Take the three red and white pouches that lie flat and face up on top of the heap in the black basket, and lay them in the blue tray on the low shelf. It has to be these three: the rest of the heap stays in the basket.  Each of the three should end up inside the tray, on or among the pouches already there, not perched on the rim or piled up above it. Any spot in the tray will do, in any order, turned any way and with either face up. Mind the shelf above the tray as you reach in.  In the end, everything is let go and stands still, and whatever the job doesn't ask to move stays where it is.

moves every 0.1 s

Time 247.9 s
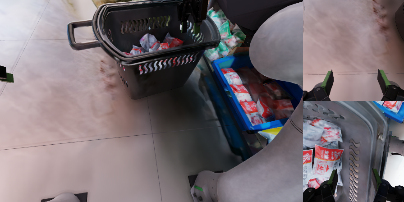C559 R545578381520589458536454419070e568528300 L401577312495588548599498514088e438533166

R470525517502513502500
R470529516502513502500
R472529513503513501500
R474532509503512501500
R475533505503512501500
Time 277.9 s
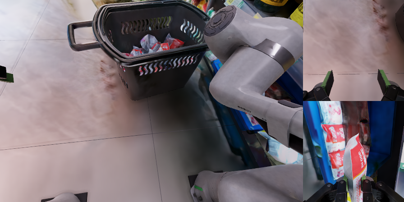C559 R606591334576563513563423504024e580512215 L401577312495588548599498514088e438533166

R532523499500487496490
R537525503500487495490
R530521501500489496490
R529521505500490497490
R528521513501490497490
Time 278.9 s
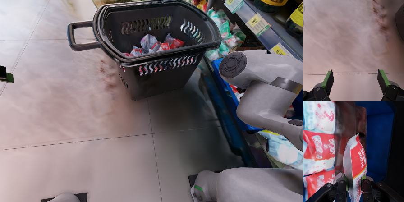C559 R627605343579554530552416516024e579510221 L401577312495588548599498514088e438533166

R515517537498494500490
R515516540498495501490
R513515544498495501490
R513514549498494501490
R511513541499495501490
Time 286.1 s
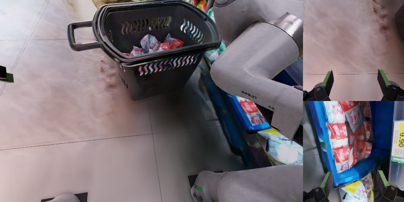C559 R601584334570570510571429502087e580513212 L401577312495588548599498514088e438533166

R464445541498515508500
R462453547497517508500
R462459550497519507500
R462470548498521506500
R463478546498523504500
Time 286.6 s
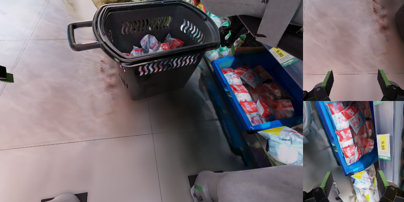C559 R587564346562578497578438490087e576507234 L401577312495588548599498514088e438533166

R467486540499522503500
R466493537499523503500
R464498535499525504500
R471499529500521503500
R470502530500522504500
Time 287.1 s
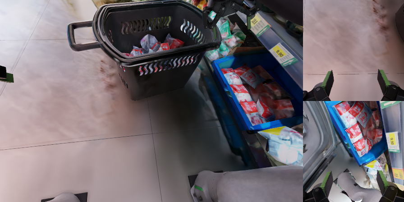C559 R573562359554582480576442471087e572508262 L401577312495588548599498514088e438533166

R468504532500524505500
R475503525500521504500
R473504529501521505500
R470507531501523506500
R475505525502520505500
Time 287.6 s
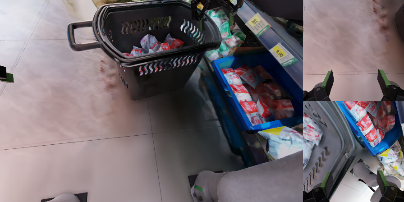C559 R564564367542585469573448456087e570514278 L401577312495588548599498514088e438533166

R473507528502520505500
R471510531503521505500
R474509528503520504500
R473513530504519503500
R471517531505519503500
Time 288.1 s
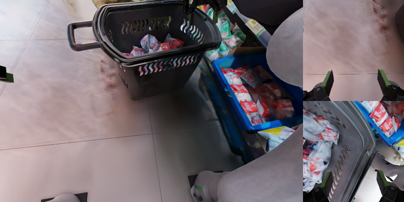C559 R555568377528589465567456440087e569521292 L401577312495588548599498514088e438533166

R469519530506519502500
R469523531507518501500
R469526532508518500500
R471527531508517499500
R471530530507517498500
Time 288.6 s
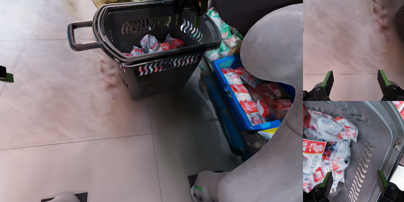C559 R543577388517593468555464425087e566529301 L401577312495588548599498514088e438533166

R472532530507517498500
R473532529507516498500
R474534528507517499500
R474535527507517499500
R476534525506517499500
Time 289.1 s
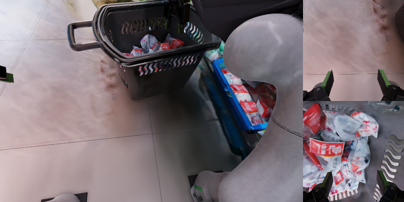C559 R534588397512595472544470416087e563535306 L401577312495588548599498514088e438533166

R476536524506518499500
R477537523506518499500
R478536521505517499500
R485528515504513499500
R489525511503511499500
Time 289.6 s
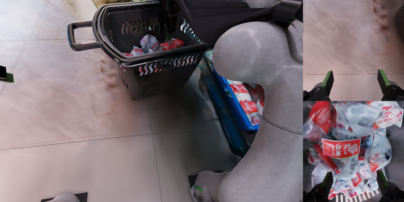C559 R525600405507597476530476408087e561540310 L401577312495588548599498514088e438533166

R492522508502509499500
R494521506502509499500
R495520504501508498500
R496519503501507498500
R496517502501507498500
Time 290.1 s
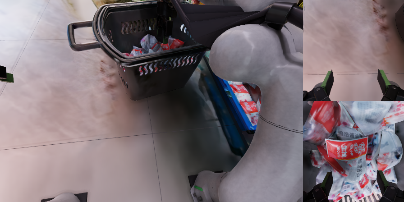C559 R523606408504597478526478406087e561542311 L401577312495588548599498514088e438533166

R496515502501507498500
R497514501501506498500
R497514501501506498500
R498513501501506498500
R498511500501506498500
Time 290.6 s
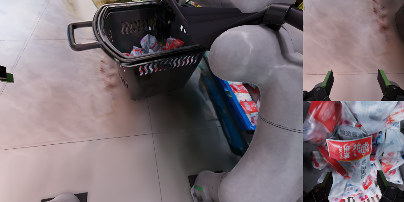C559 R522610409503598479523479405087e561543311 L401577312495588548599498514088e438533166

R499508499500505498500
R500507499500505498500
R500506499500504498500
R500505499500504498500
R499505499500504498500
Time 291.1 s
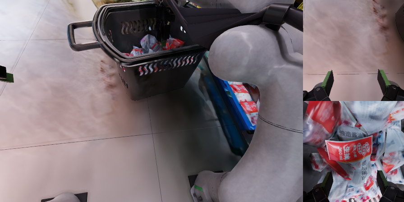C559 R522611409503598479521478405087e561543311 L401577312495588548599498514088e438533166

R499503499
R500502500
hold
hold
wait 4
R498513501
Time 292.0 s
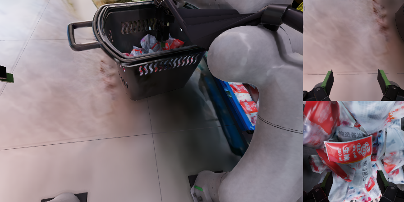C559 R522612409504598479518478404087e560543311 L401577312495588548599498514088e438533166

R496526503498500500500
R496533502
R497535501
R497527501
R499518500
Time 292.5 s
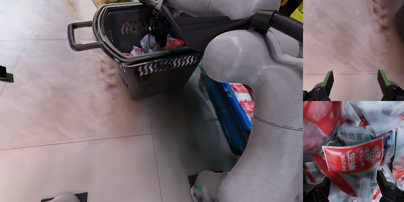C559 R521623409504597477518476405087e560546313 L401577312495588548599498514088e438533166

R500507495
R501503492499499499500
R503501482494497498500
R504498473489494497500
R507497460489490497500
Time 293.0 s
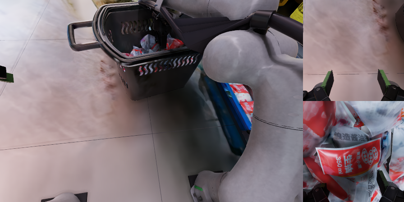C559 R521624405506596472519472406087e560546313 L401577312495588548599498514088e438533166

R508496454491487498500
R509497456494487498500
R514497447495488498500
R518498443496489499500
R519499446497491499500
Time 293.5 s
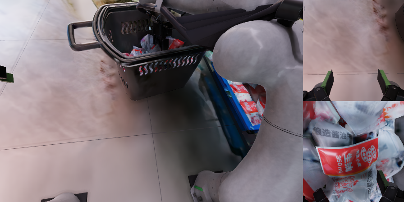C559 R522623394510594469528467410087e561538308 L401577312495588548599498514088e438533166

R522496444493493497483
R523493443489495496483
R520494452489495497484
R517498460490496498500
R513499470493496499500
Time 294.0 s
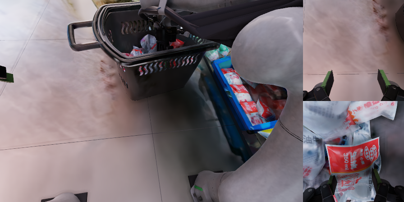C559 R527622381515591461528459414070e563530301 L401577312495588548599498514088e438533166

R511499475495497500500
R509498478496497501500
R508497481497497501500
R508491481496496500500
R508486482495496500500
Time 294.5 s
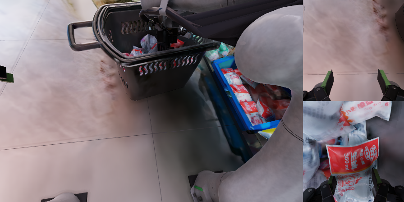C559 R528622379515591460528458414070e563529300 L401577312495588548599498514088e438533166

R508479482494496500500
R508472481493497499500
R507466482493497499500
R508461483493497499500
R508460482492497499493
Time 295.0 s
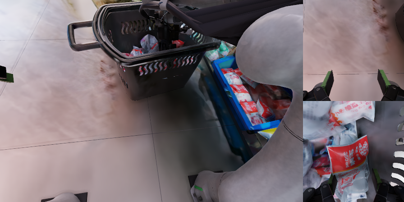C559 R529617376516588456528453416070e563528299 L401577312495588548599498514088e438533166

R508461481491497498493
R507471482491497498487
R507480482491497498493
R505495486493497499489
R504507488493497499495
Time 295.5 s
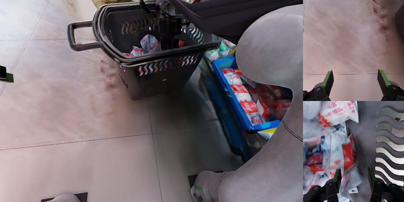C559 R530609373518586452527449419054e563528300 L401577312495588548599498514088e438533166

R503516491494497500494
R503522492495497500500
R502521493496497500500
R502517495497497500500
R502509497498497501460
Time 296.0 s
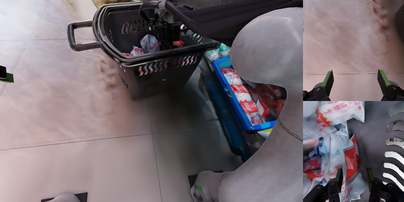C559 R531616372519584449527446421049e563530301 L401577312495588548599498514088e438533166

R502502498499497501460
R502498499499497501460
R502495497498497500467
R502490499498497500471
R501485501498497500471
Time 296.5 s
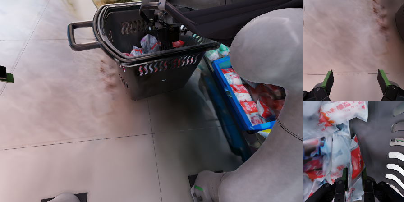C559 R530617372518584449527446420029e563531302 L401577312495588548599498514088e438533166

R499469506498497500471
R497455511498497500490
R497460511499497501473
R497471509499497501476
R499484505499497501476
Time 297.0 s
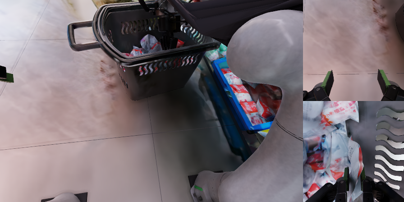C559 R530607375518584449527446420024e562532303 L401577312495588548599498514088e438533166

R500492501498497500476
R501494500498497500490
R501492500498497500490
R501492501
R501493501
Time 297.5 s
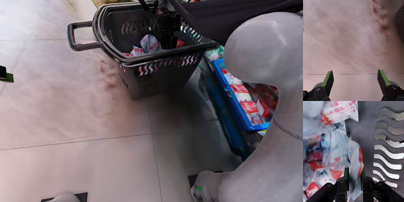C559 R529606375518583448529445422024e562533304 L401577312495588548599498514088e438533166

R501496501
R502499501
R503501501
R503502501
R502501500
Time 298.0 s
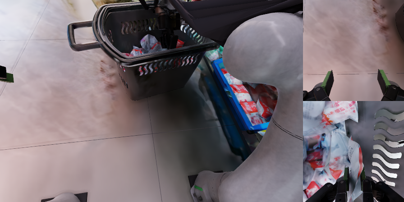C559 R529605375519583448529445422024e561533304 L401577312495588548599498514088e438533166

hold
hold
hold
R503482504502498500490
R505464508504496501490
R511444515507492502490
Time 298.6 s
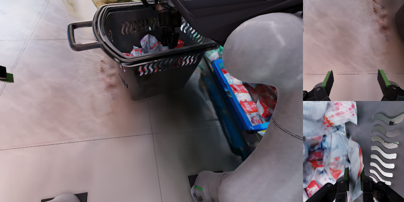C559 R531601377521584450531446422024e561533304 L401577312495588548599498514088e438533166

R515432521510488503490
R520426523512485503490
R523425522512483503490
R527426516510482503490
R529428511509481503490
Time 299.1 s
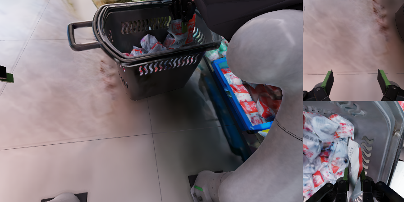C559 R540574385526591467549458424024e562531302 L401577312495588548599498514088e438533166

R534432502506480502490
R539436495504479502490
R541449486501481500490
R540462480500483499490
R537473477499485497490
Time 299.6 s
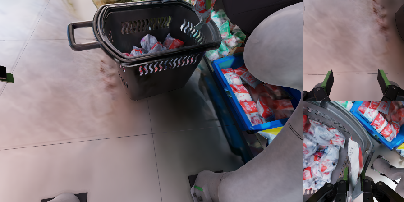C559 R554553383531592477566461436024e565525296 L401577312495588548599498514088e438533166

R538486471498485496490
R539495467497485495490
R539501465498485494490
R540507461498486493490
R541512459498486493490
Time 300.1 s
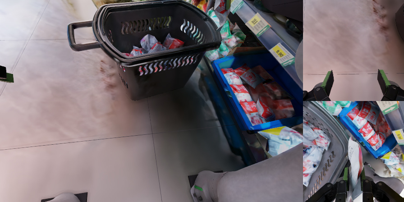C559 R566550375540589478574455450024e570515282 L401577312495588548599498514088e438533166

R540515458498486493490
R541518458499486493490
R541521458500486494490
R541522459500487494490
R541523458500487494490
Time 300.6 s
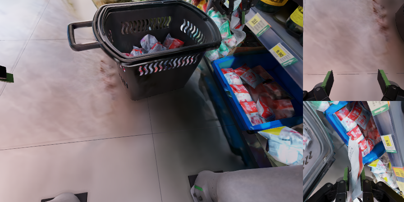C559 R577555363550585481577447464024e573508263 L401577312495588548599498514088e438533166

R541525459501486494490
R540525460501486495490
R539527461502486495490
R539528461502486496490
R537529463502485496490
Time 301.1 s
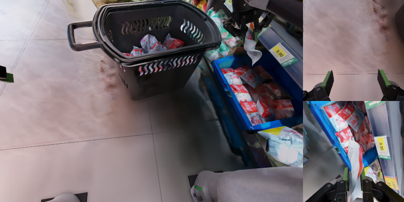C559 R589563351559580488577440477024e575506244 L401577312495588548599498514088e438533166

R536531464502485496490
R535534465503485496490
R532534467503485496490
R530537469503485496490
R528539471503485496490
